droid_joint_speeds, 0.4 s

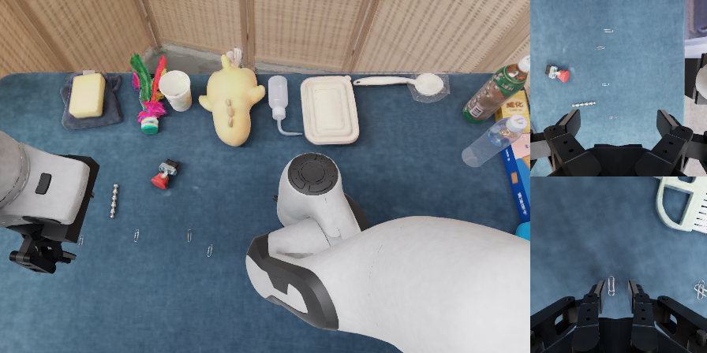R joints 6 16 14 -145 -10 159 88, 420 -78 30, -2 0 -100, -97 24 2, 28. L joints -1 -41 1 -154 0 112 45, 327 249 305, -1 -1 -100, -100 -1 1, 85. Camera 233 -34 834, 35 4 -93, 12 -99 0

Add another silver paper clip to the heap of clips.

[0.00, 0.00, 0.00, 0.00, 0.00, 0.00, 0.00, 0.68, 0.00, 0.00, 0.00, 0.00, 0.00, 0.00, 0.00, 0.00]
